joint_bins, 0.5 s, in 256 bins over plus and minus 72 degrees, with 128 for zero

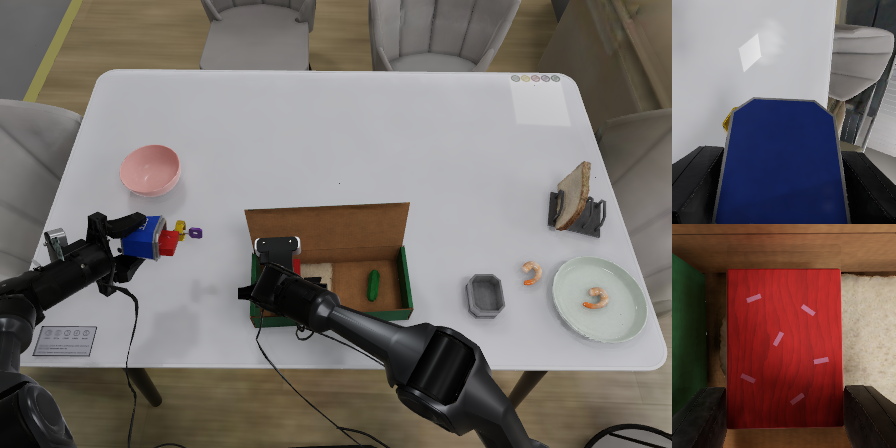R joints 57 124 -102 -20 59 62, 320 80 58, 34 3 -94, 5 -100 -1, 56. L joints 33 92 -50 -80 55 19, 380 328 174, 74 -47 -48, 46 -15 87, 53. Camera -3 -5 896, 49 -1 -87, -1 -100 1

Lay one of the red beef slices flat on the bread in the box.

128 130 131 127 124 130 158 128 128 128 128 128 128 142
